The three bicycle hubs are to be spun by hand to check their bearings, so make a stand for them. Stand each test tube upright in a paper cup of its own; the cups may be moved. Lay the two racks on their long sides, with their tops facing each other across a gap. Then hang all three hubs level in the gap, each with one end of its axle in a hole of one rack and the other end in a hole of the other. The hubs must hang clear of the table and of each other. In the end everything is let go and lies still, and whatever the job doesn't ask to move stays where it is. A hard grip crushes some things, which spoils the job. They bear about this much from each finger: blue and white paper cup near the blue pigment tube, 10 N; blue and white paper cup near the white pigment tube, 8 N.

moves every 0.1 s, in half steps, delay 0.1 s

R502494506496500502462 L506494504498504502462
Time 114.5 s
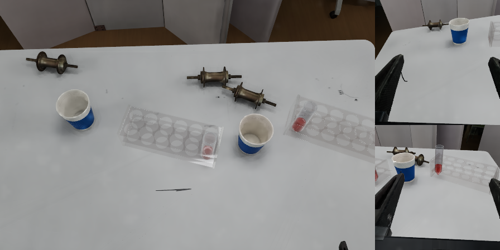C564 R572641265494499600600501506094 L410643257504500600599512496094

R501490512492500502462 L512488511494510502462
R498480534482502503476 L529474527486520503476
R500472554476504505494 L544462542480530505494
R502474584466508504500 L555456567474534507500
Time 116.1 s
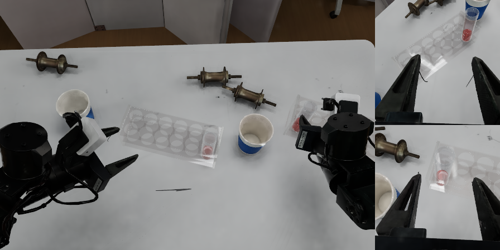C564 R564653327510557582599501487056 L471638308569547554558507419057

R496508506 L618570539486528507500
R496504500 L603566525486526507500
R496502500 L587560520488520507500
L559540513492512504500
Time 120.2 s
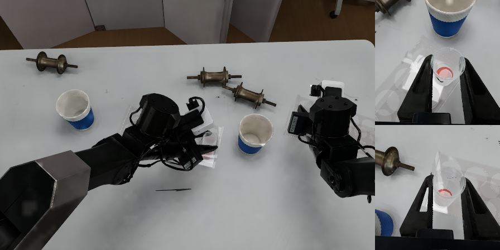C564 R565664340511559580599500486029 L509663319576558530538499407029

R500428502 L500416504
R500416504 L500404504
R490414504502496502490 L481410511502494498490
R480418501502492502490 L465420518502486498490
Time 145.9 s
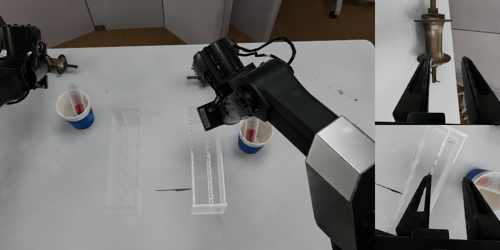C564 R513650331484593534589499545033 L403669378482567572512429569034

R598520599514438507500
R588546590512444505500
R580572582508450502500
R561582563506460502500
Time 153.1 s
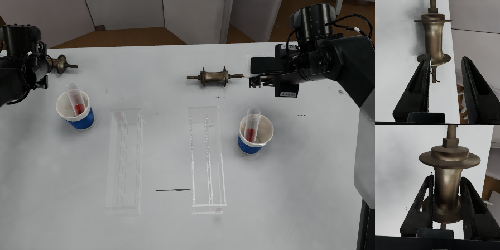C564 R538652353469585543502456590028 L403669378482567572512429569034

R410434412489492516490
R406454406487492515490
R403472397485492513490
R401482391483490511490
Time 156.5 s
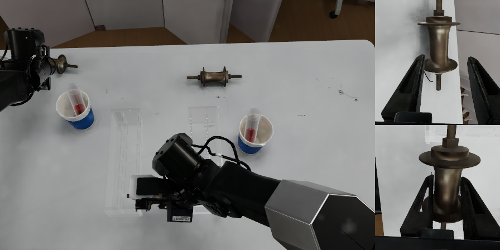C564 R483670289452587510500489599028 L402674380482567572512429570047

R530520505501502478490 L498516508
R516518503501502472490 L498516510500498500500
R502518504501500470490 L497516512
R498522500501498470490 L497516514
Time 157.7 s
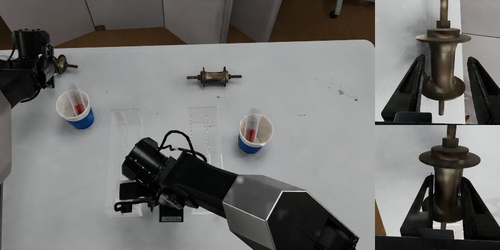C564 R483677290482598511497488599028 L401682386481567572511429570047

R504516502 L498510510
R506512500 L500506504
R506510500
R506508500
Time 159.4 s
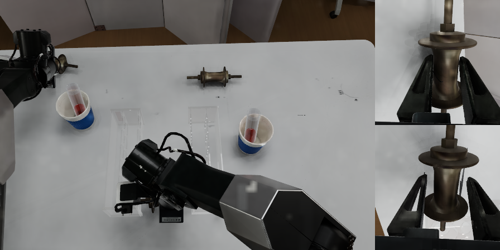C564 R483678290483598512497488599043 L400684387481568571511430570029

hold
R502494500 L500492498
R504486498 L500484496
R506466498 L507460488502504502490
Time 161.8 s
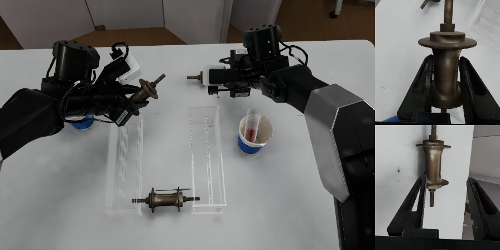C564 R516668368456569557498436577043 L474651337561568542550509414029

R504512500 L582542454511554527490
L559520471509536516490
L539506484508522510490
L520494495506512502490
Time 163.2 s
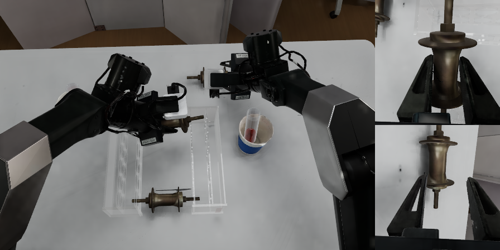C564 R517670368456569557498436577043 L489660328560576525513522403029

hold
R498506504 L498522498
R496512506 L496546494
R496514508 L490550492
R494520508 L488542493
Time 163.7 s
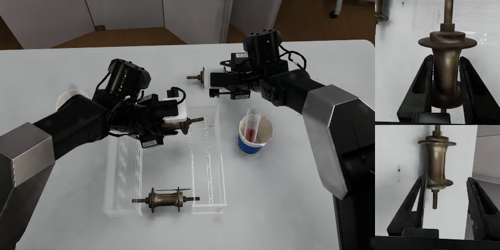C564 R517671368456569558498435576043 L488664328560576526513523404029

R494520508 L480528499498500502490
R494520506 L468524501500498504490
R492518508 L458524500500498510490
R492518508 L456522500499498514490
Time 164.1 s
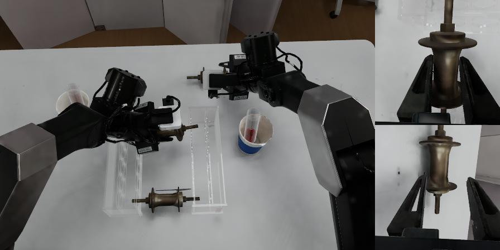C564 R516674370456569558498435576043 L485670327559577525512523403029

R492520508 L472520501497498522490
R492520506 L486520499497498528490
R490518508 L498520500499500528490
R486518509 L504522496499502528490
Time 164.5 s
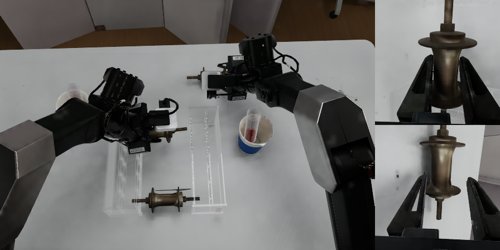C564 R516677371456569558498435576043 L479673328546585526510524403029

R483518511 L508520498497502524490
R483518511 L516516499497502520490
R488518507 L520512499499502514490
R490514506 L520510499500500508490
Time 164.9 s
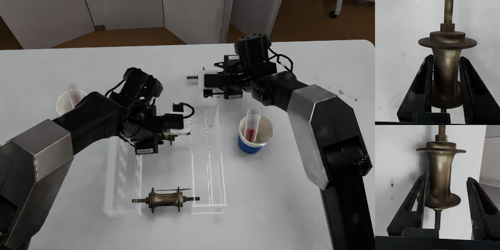C564 R514679374455568558498435576043 L481676328533591525506524403029

R490514506 L516510499
R492510504 L508510498
R490512504 L502512498
R490512506 L498514498
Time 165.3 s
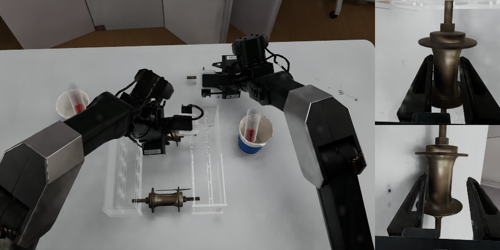C564 R513681375455568558498435576043 L484676328532592525505524403029

R490514506 L498516500
R492510504 L496512498
R494506500 L496510498
R494504498 L496506498
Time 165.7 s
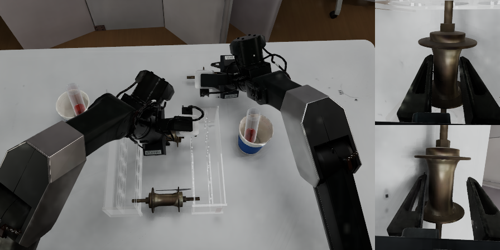C564 R512682376455568558498435576043 L484678328532592525505524403029

R494502498 L498506498
R496502498 L498506498
R496502500 L498506498
R496502498 L498504498
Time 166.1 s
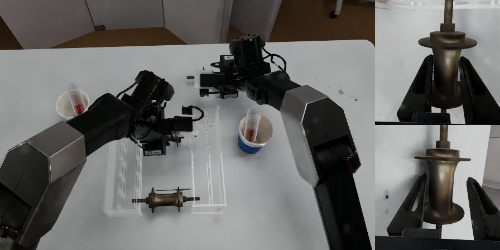C564 R512682376456569558498435576043 L484678328531592525505524403029

L498504498
hold
hold
hold
R500500500498500500460 L500500500500500502517
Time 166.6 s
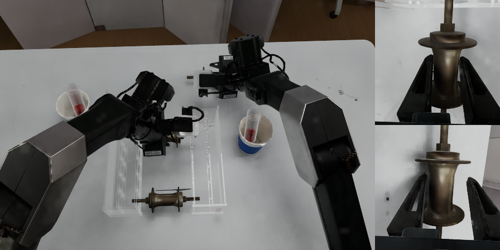C564 R511682376455569558498435576043 L484678328531592524505524403029

R500502500498500500460 L500500500500500502517
R500498502500500500470 L502500500500500500513
R500498502500500500471 L498506498
R500498502500500500471 L498508496
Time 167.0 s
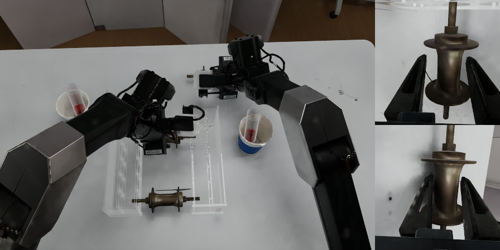C564 R511683376456570557498436577029 L484677328531592526505525403044

L498506498
L498504498
R502492500 L496498496
R502484498 L494490496
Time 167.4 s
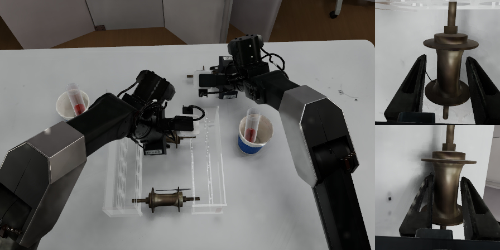C564 R511683376456570557498436577029 L484677328531592525505525403044

R504466490 L488472491
R503448482498500500490 L484452489
R493416470496500504490 L472428489
R482382463496498508490 L460414490
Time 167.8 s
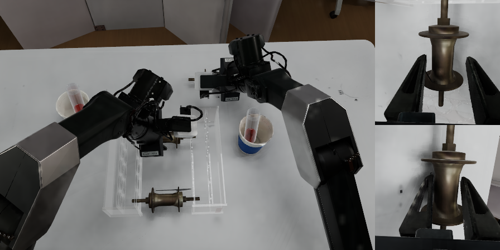C564 R513681372457574552498441581029 L482673325529593523505523403044

R464362448493496512490 L436416493
R453360438489494516490 L418426492
R443380421483494515490 L392452489
R440400413481494515490 L376474486
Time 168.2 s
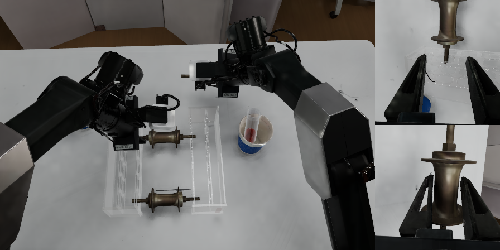C564 R507662360452577543500451587029 L470658323530592525504525403044

R435428399475492517490 L365486486502486502500
R431448391473492519490 L363488486506476502500
R431474385471492517490 L367484484514462503500
R433494381471490517490 L369478484518450505500
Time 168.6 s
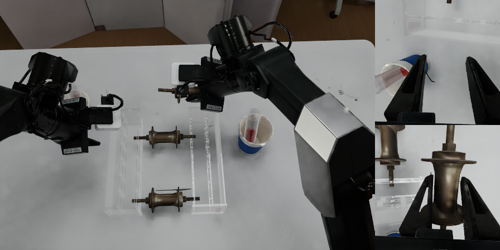C564 R494652341443578525502470596029 L445656321526592530514527405044

R435514385471490517490 L391476483518450505500
R437526387471492517490 L409476486518452505500
R446530403475492515490 L438484489514466503500
R456528416481492511490 L460488492508480502500
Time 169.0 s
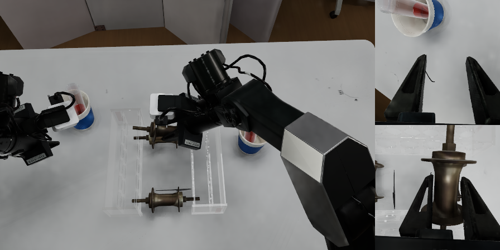C564 R482658319434575506500493600029 L425652318511588547542539418044

R470514445490496510490 L480494497504490502500
R480502463494496508490 L490498500
R489490483498498506490 L496500500
R494484496 L496498500
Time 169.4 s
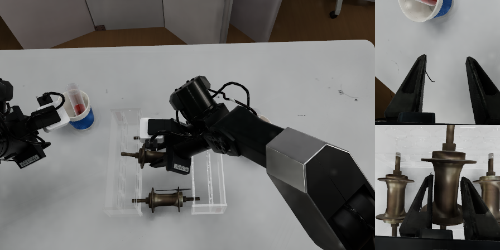C564 R477663309431573497498502600029 L422651318507587549547541422044

R496484500 L496498502
R496482500 L496498502
R496482502
R496482500
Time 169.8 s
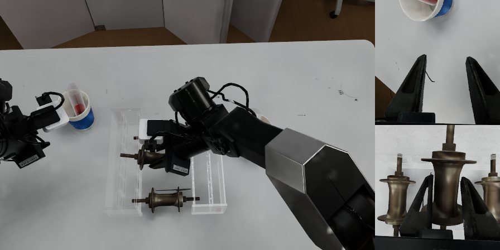C564 R477663308431572497498502600029 L421651318507587550547541422044

R496486500
R498492500
hold
hold
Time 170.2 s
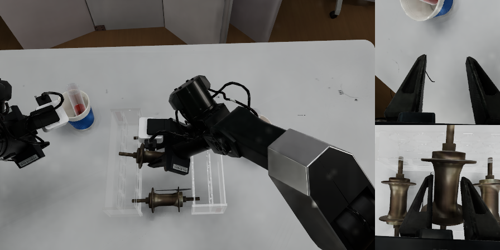C564 R476661308430571497498501600029 L421651318506587550547541422044

hold
R504516502504498500490
R508532502
R514538501
R516536501
R526532503
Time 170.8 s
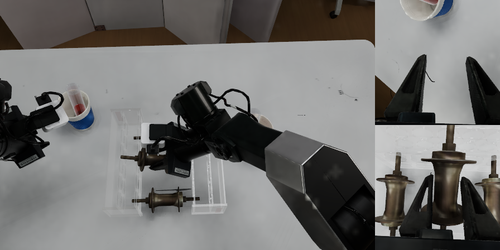C564 R477665308429571498496499600029 L421651318506587550547541422044

R534530504500500496490
R542528504501502488490
R542520506501502486490
R528518503501502478490
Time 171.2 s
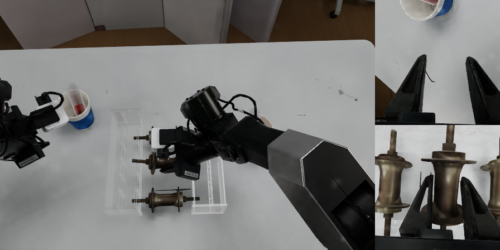C564 R483670308433574498496499600029 L421651318506587550547541422044

R514520503499502472490
R502518502501500472490
R498522500501498472490
R492522498499498476490
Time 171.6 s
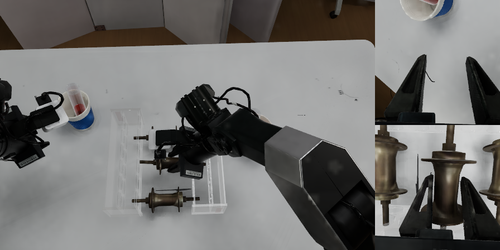C564 R486673309447585500497499600029 L421651318506587550547541422044

R486518499499498480490
R488512499499498488490
R490510500500500494490
R492512500
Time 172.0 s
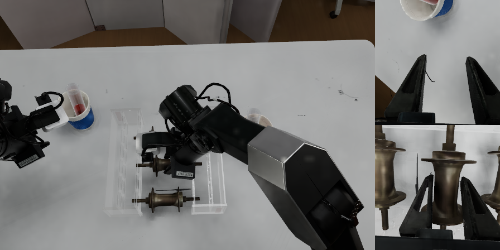C564 R483675309456590499496499600029 L421651318506587550547541422044

R488512497498500494490
R490512500
R496514500
R502520500
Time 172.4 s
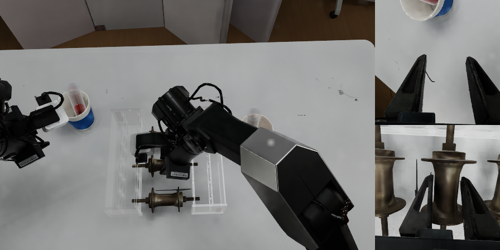C564 R481675309457590499496499600029 L421651318506587550547541422044

R504516500
R504514498
R504510498
R504508498
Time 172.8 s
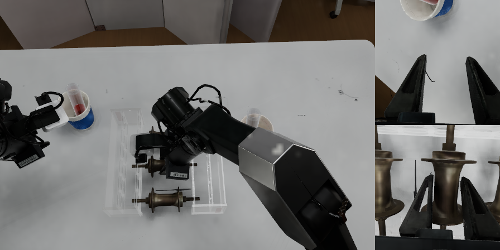C564 R481677309457590499496499600029 L421651318506587550547541422044

R504508498
R504508498
R504508498
R504506498
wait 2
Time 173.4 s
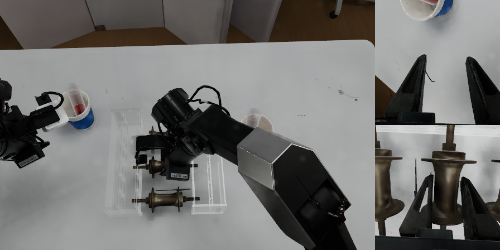C564 R481678309458591499496499600029 L421651318506587550547541422044

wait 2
R500500500500500500515
R500500500500500500515
R500500500500500500512
hold
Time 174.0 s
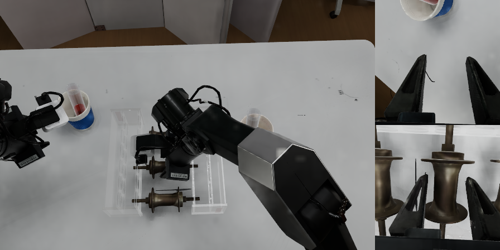C564 R481677309458591499496499600042 L421651318506587550547541422044

R502504500
R502504500
hold
R504496500
R506488500
R516470501
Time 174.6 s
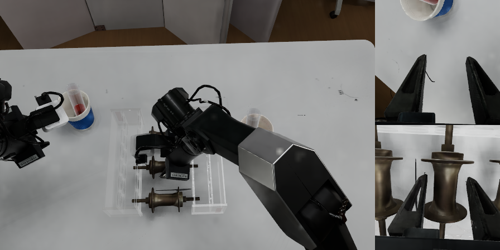C564 R481677309458591499496499600042 L421651318506587550547541422044

R524452501
R544432510508506500500
R559420513512510501500
R585418516516518497500
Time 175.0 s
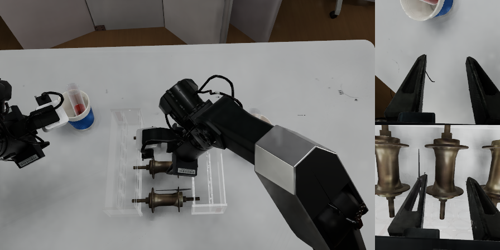C564 R487668309458591502498497600042 L421651318506587550547541422044

R603424519518524495500
R619436521520528495500
R627448522522532493500
R633468522522534491500
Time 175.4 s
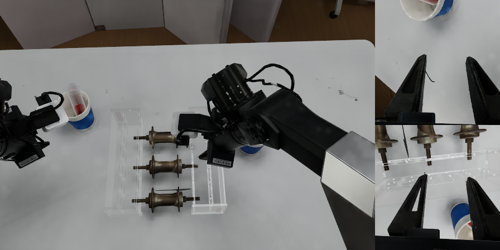C564 R506654314463591520513484598042 L421651318506587550547541422044

R635484522522534491500
R621496520520532491500
R605502515516528491500
R572502507510518494500
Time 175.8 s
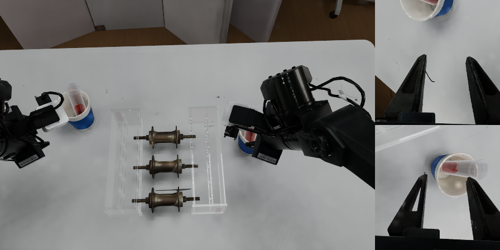C564 R530651318475588541533468589042 L421651318506587550547541422044

R548502504506512496500
R524500503504506498500
R510500500
R504500500
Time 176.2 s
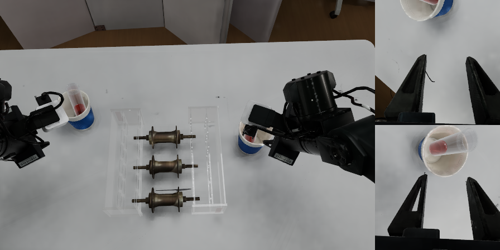C564 R538651319480586546538464585042 L421651318506587550547541422044

hold
hold
hold
hold
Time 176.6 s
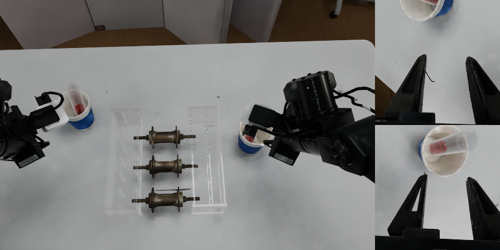C564 R538651319480586546538463585042 L421651318506587550547541422044

hold
hold
hold
hold
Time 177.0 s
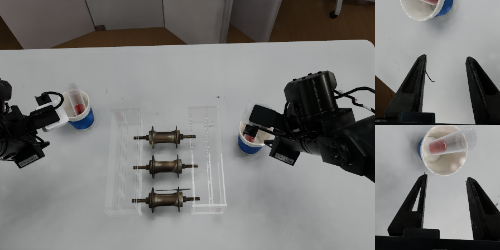C564 R538651319480586546538463585042 L421651318506587550547541422044

hold
hold
hold
hold
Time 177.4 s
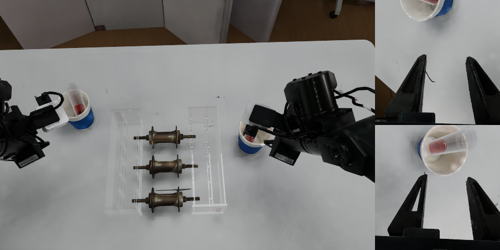C564 R538651319480586546538463585042 L421651318506587550547541422044

done
